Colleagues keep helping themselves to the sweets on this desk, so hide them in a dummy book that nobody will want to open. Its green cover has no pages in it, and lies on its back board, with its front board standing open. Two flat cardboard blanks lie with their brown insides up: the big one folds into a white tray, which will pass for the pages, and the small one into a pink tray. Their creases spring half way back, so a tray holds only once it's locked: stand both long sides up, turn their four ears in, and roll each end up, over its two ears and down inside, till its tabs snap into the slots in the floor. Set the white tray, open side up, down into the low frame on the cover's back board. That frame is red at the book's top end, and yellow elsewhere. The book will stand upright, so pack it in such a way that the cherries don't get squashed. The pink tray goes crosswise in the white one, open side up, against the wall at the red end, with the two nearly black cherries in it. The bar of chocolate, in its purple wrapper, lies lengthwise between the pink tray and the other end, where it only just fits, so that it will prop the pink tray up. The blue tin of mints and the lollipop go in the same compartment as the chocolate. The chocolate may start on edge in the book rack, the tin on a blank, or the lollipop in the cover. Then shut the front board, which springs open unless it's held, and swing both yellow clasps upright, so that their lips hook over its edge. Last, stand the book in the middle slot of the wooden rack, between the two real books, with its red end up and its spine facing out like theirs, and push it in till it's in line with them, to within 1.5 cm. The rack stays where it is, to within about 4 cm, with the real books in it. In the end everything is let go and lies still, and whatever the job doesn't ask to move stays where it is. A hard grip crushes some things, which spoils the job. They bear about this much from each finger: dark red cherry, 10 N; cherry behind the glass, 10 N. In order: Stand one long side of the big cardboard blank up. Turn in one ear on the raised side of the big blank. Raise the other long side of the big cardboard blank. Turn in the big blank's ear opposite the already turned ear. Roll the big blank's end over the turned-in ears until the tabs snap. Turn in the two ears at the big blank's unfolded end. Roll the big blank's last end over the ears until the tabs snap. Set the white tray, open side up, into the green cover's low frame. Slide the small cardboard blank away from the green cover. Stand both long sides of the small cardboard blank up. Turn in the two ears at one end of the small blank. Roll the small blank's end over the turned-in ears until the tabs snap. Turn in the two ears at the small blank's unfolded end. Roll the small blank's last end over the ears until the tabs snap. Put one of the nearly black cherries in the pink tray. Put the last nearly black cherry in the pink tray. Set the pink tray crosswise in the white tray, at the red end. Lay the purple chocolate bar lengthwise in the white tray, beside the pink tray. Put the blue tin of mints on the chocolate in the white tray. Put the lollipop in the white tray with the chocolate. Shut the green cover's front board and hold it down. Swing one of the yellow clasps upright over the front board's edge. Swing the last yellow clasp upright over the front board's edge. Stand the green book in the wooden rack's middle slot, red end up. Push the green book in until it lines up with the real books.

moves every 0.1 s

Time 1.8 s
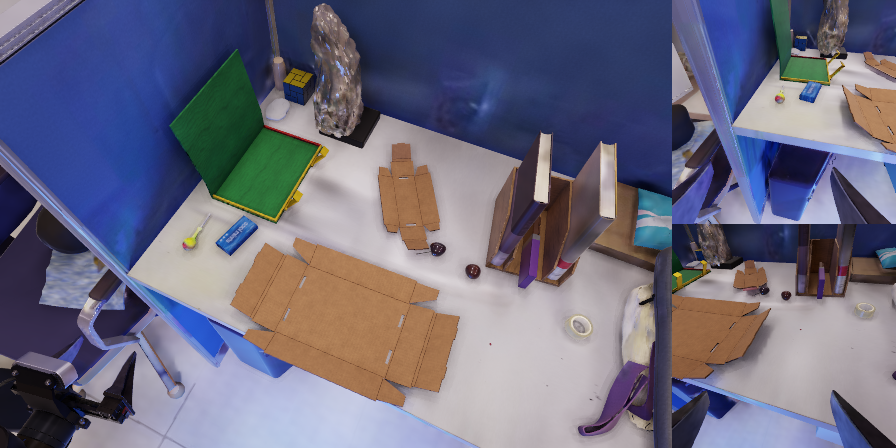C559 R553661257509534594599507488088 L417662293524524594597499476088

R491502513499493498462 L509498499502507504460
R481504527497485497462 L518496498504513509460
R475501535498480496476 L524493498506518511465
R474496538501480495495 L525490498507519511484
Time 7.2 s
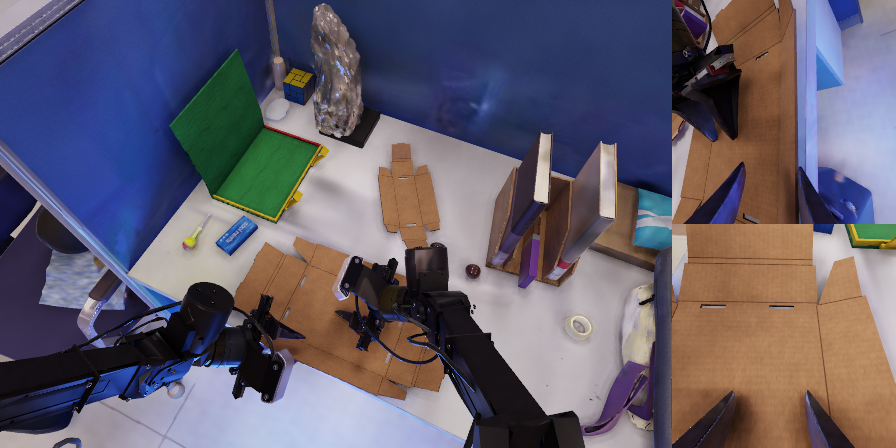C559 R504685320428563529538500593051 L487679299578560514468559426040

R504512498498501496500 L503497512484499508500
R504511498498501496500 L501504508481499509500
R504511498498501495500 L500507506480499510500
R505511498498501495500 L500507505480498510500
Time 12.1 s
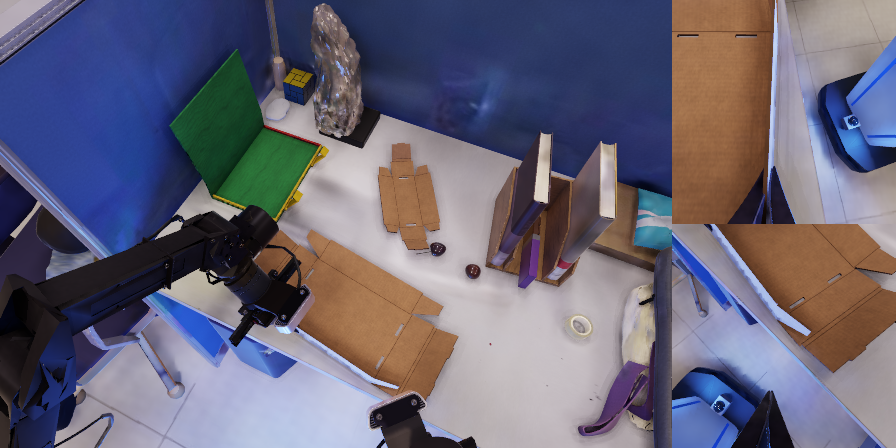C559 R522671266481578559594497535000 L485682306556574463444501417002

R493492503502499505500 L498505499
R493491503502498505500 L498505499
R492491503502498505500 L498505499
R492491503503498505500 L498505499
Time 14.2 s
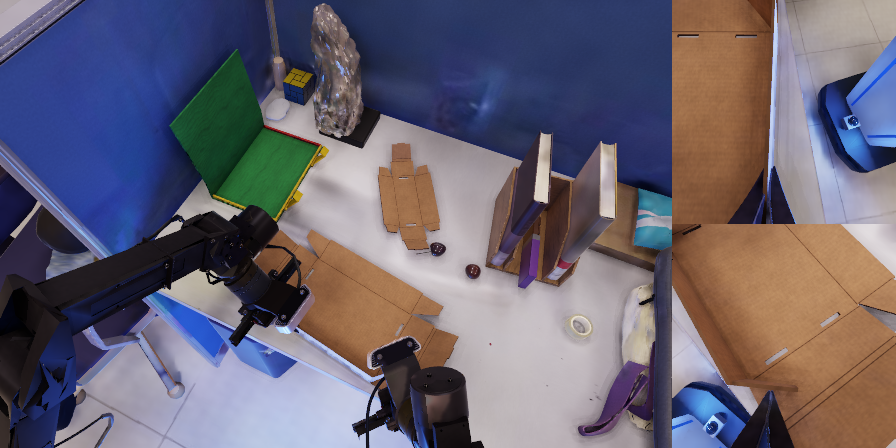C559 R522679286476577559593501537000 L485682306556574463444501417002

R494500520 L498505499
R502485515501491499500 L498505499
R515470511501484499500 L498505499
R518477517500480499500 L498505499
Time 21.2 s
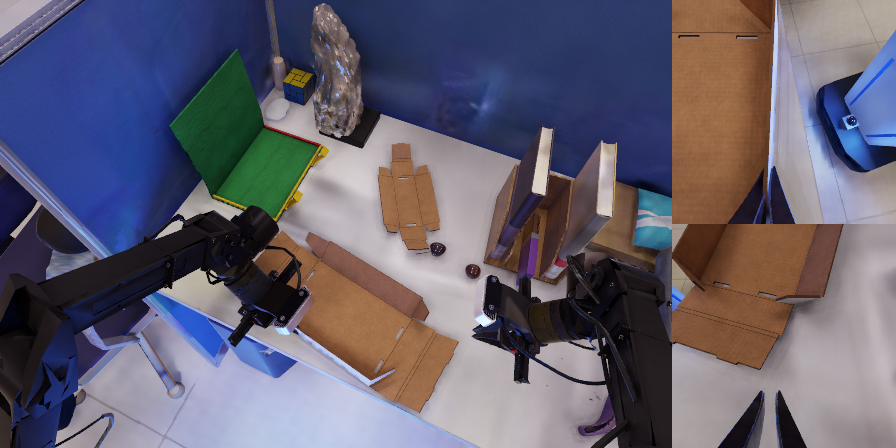C559 R558673301438578510530512595010 L485682305556573462443501418002

R499523498500499501540 L498505501
R499526502501499500540 L498505501
R490522510501499500540 L498505501
R482516515501499501530 L498505501
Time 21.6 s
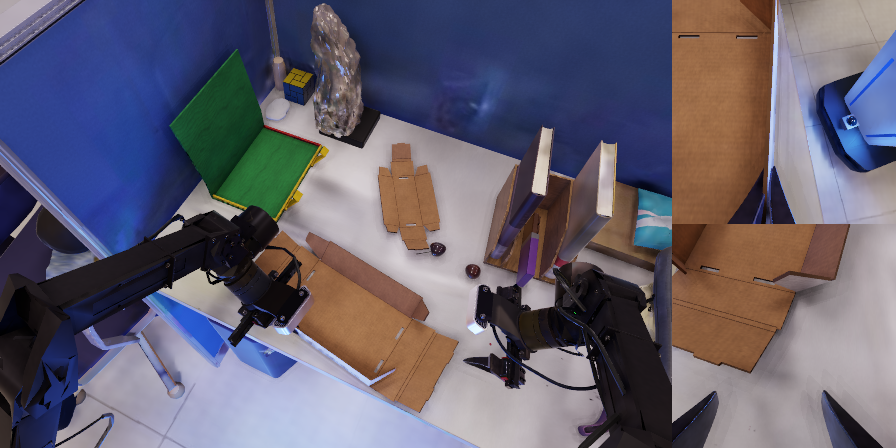C559 R556681301438578509528512595080 L485682305556573462443501418002

R475507520500499501513 L498505501
R474502522 L498505501
R477497520497501503500 L498505501
R478494518496502505500 L498505501
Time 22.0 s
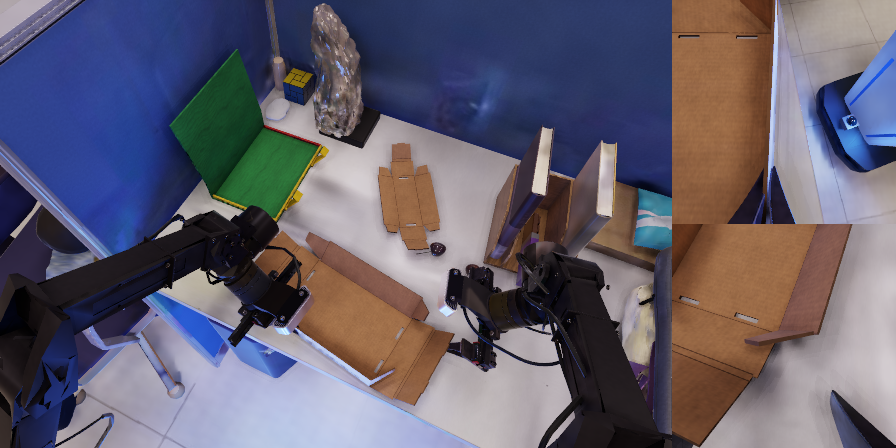C559 R548682308438578508526512596087 L485682305556573462443501418002

R479494513494502506500 L498505501
R480494512494502505500 L498505501
R480495511495501505500 L498505501
R479494512495500506500 L498505501
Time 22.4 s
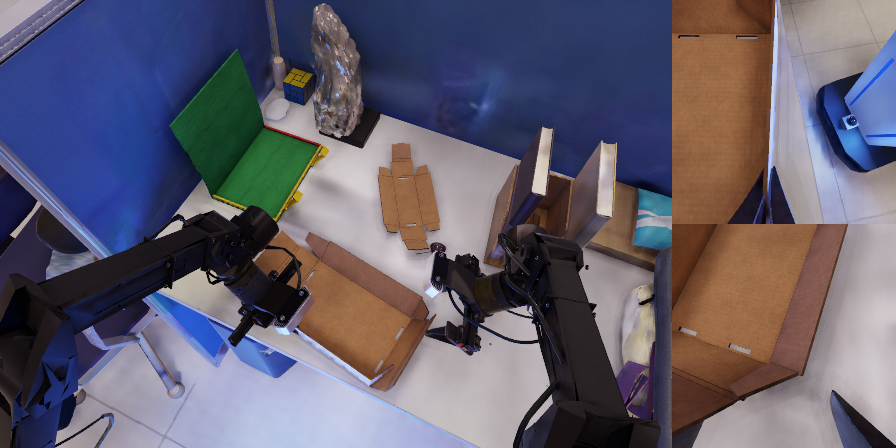C559 R541679313435576503527518595087 L485682305556573462443501418002

R479494501496501506500 L498505501
R479494490497503505500 L498505501
R481492488499505503500 L498505501
R484490492501506502500 L498505501
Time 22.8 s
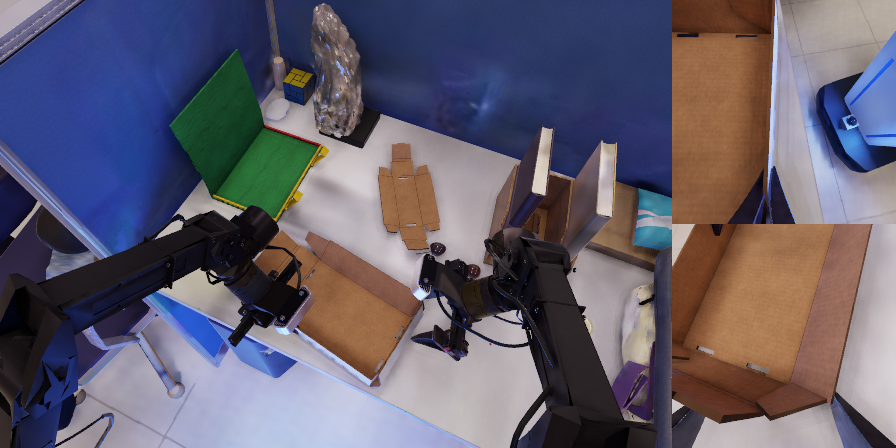C559 R536678309434575503530522593088 L485682305556573462443501418002

R484491493500507502500 L498505501
R483492491498507502500 L498505501
R482492491497508501500 L499505501501499503498
R483493492497510501500 L499505501501499503498
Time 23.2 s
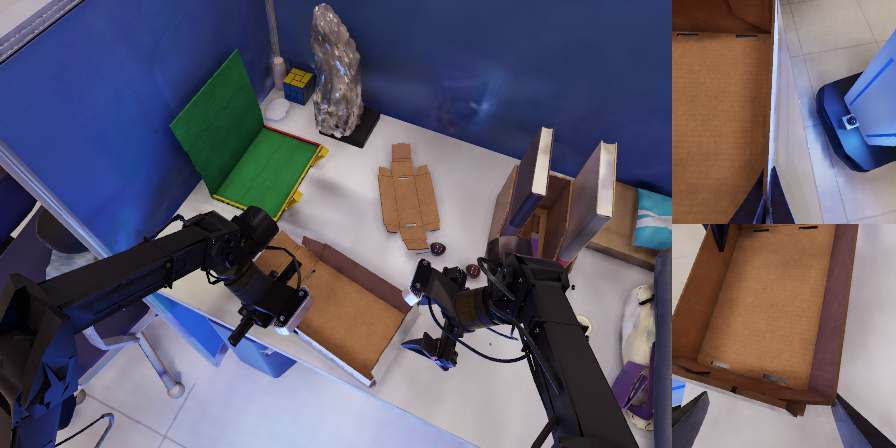C559 R532675306435576508539523589088 L485682305556573461442501418002

R485496494498512500500 L499505502501499503498
R486497495498513499500 L499505501501499503498
R487500498499517498500 L498505501501499503498
R488502501500519497500 L498505502501499503498
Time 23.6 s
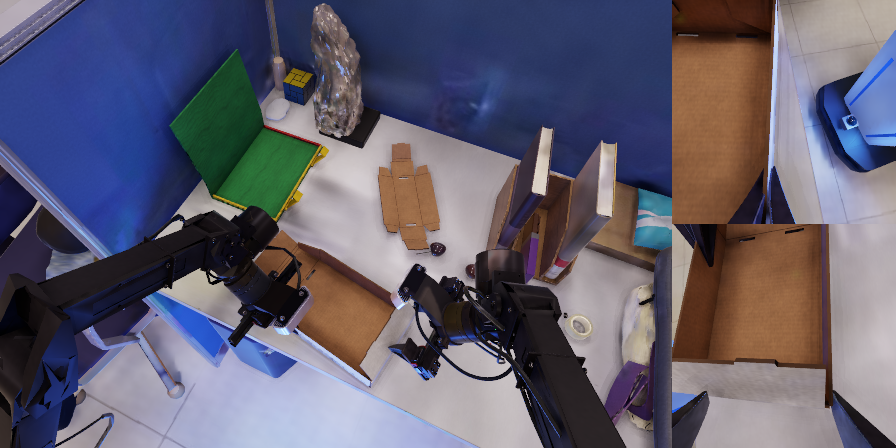C559 R528674304441578520555520581088 L485682305556573461442501418002

R490504504502519496500 L498505502501499503498
R491506504503518495500 L498505502501499503498
R493506503502513496500 L499505502501499503498
R495508502504508496500 L499505502501499503498
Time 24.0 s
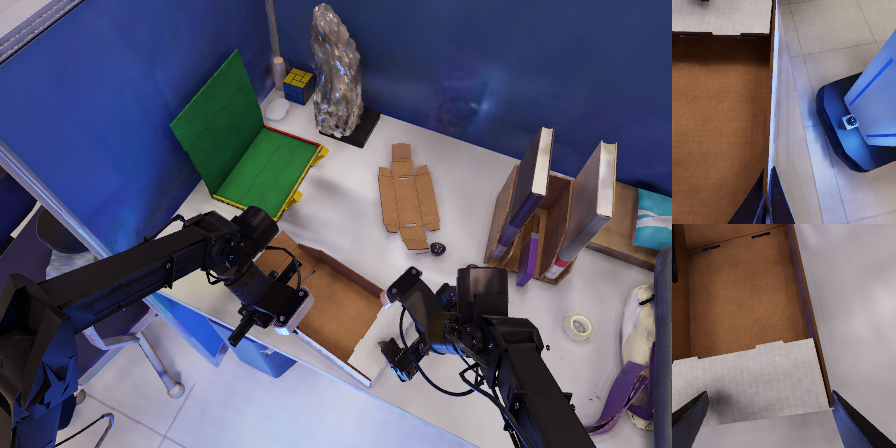C559 R527675305453581535571511570088 L485682305556573461442501418002

R495509501506504496500 L498505502501499503498
R496509500506502495500 L498505502501499503498
R496507499503501498500 L499505502501499503498
R496505499 L498505502501499503498
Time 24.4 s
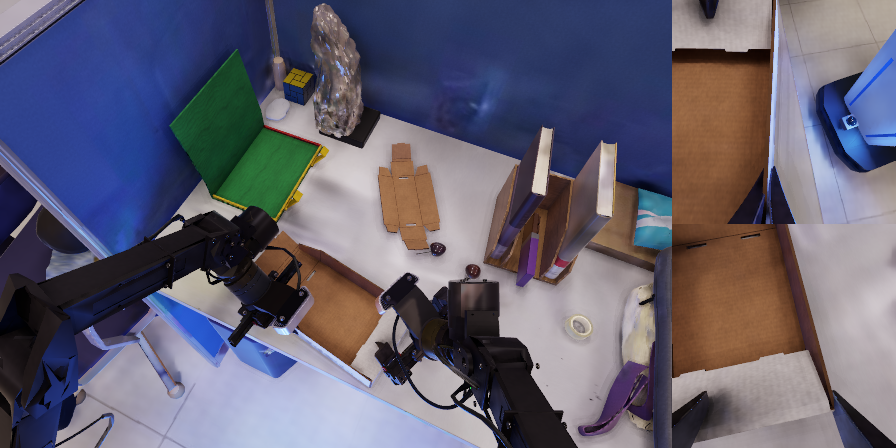C559 R526677305458580542573503568088 L485682305556573461442501418002

R497504498 L498505502501499503498
R497504498 L499505502501499503498
R497504498 L498505502501499503498
R497504498 L498505502501499503498
R497504498 L499505502501499503498
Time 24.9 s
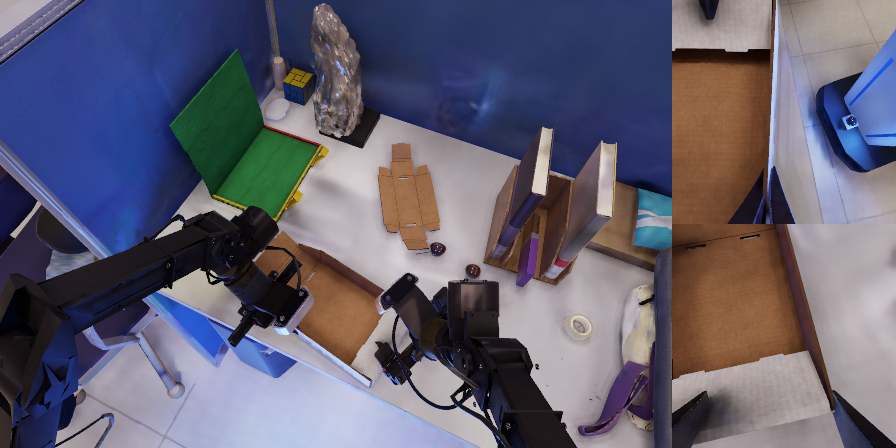C559 R526677306458580543573503568088 L485682305556573461442501418002

R497503498 L499505502501499503498
R497503498 L498505502501499503498
R497503498 L498505502501499503498
R498502498 L498505502501499503498
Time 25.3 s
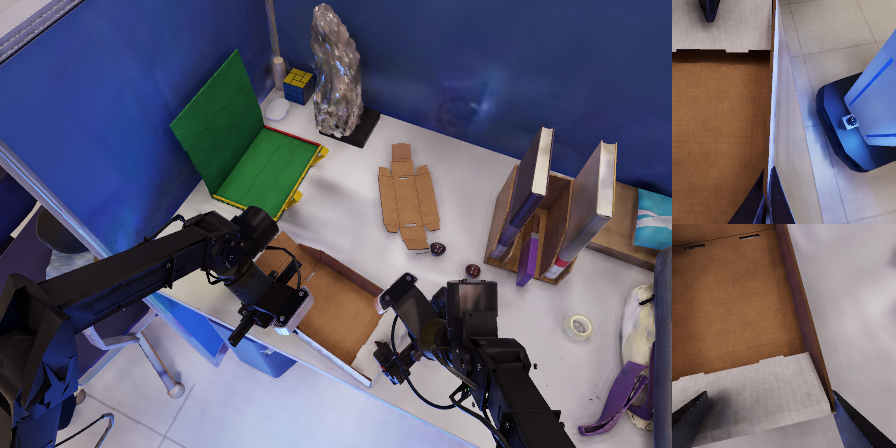C559 R526677306458580543573502568088 L485682305556573461442501418002

R498502497 L499505502501499503498
R498502497 L499505502501499503498
R503503498498507502500 L498505502501499503498
R508504499498514503500 L498505502501499503498
R510502499498520502500 L499505502501499503498
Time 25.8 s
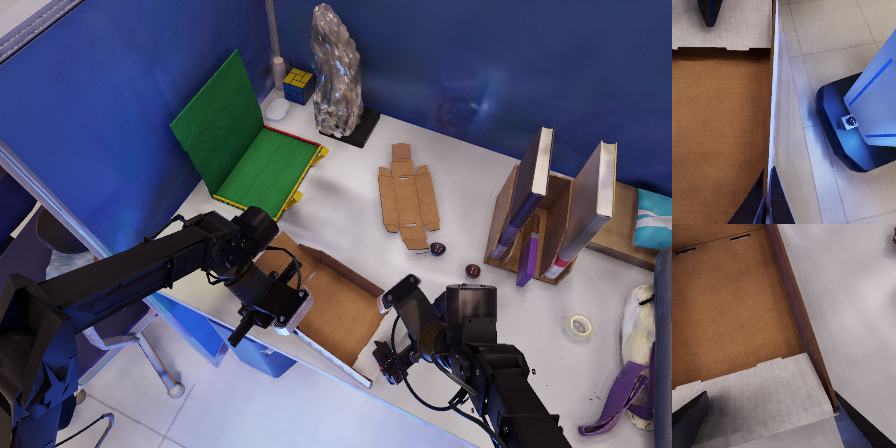C559 R527679305460579545579505561088 L485682305556573461442501418002

R512500499499523500500 L499505502501499502498
R511499499500524499500 L499504502
R513498499501524499500 L498504503
R513497500502525498500 L498504503
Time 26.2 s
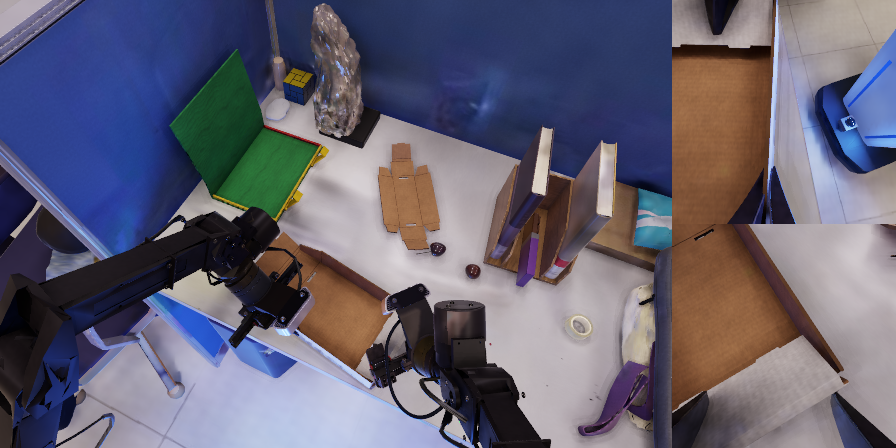C559 R527680302471581551592509539088 L486682305556573461442500418002

R516495504504526497500 L498504503
R518494505505526496500 L498504503
R518493505506526496500 L498504503502499502498
R518492505507527495500 L498504503502499502498
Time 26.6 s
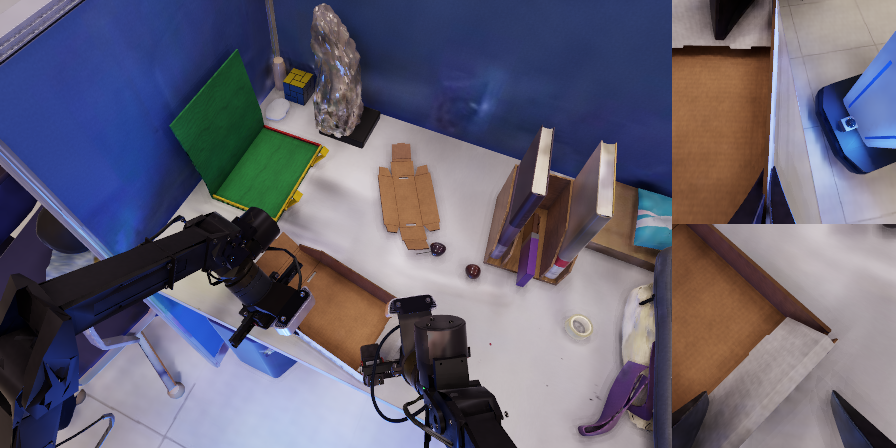C559 R528682300486581556599508514088 L486682305556573461443500418002

R517492505507527495500 L497504503502499502498
R517491505507527495500 L497504503502500502498
R516490505507527495500 L497505503502500503498
R515489504508528495500 L497504503502500503498
